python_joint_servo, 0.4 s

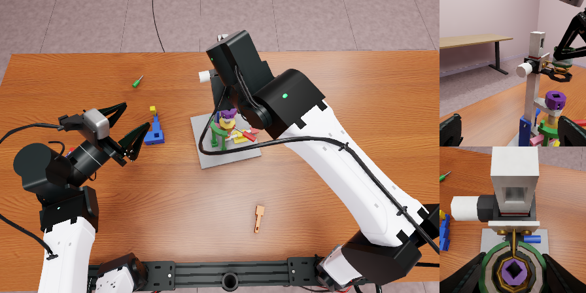R joints 39 104 112 -57 18 21, 398 1 323, 69 14 -71, 20 -98 -1, 38. L joints 19 60 33 26 61 1, 320 206 320, 75 -67 0, -67 -75 1, 70. Camera 58 35 795, 37 -1 -93, -2 -100 1
right.servo_j([0.683, 1.808, 1.953, -1.002, 0.315, 0.360])
right.gripper.move(0.038)
left.servo_j([0.332, 1.047, 0.579, 0.446, 1.056, 0.009])
left.gripper.move(0.070)

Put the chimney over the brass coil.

right.servo_j([0.686, 1.783, 1.862, -0.932, 0.321, 0.359])
right.gripper.move(0.032)
